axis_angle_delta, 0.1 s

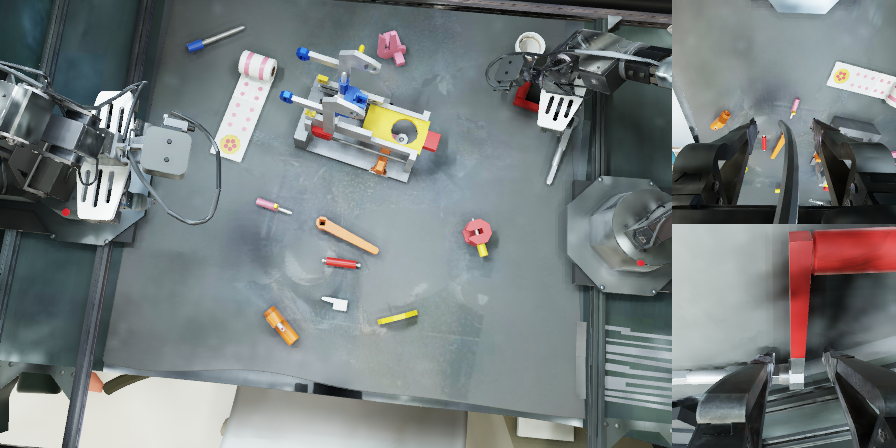R 215 -360 14, -3 -29 -96, 96 -29 6, 37. L -34 280 250, 1 -22 -97, 100 1 1, 48. Camera -196 22 919, 19 1 -98, 9 -100 1

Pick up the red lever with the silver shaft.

right position: 0.0 -0.1 -0.1; rotation: -0.55 0.83 -0.13 0.2; gripper: 0.0
left position: 0.0 0.0 0.0; rotation: -0.58 -0.02 -0.82 0.1
